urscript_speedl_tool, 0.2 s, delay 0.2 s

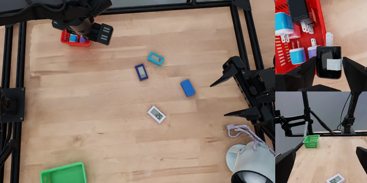R 220 503 88, -94 -2 -33, -33 8 94, 80. L -180 631 350, -7 96 27, 95 15 -28, 34. Camera 722, 0 98 21, 100 0 0

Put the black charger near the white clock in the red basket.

speedl(in_tool([0.000, 0.000, 0.000, 0.00, 0.00, 0.00]), a=5) # right
rq_move(0) # right
speedl(in_tool([0.001, -0.048, 0.006, 0.12, 0.02, -0.28]), a=5) # left
rq_move(255) # left
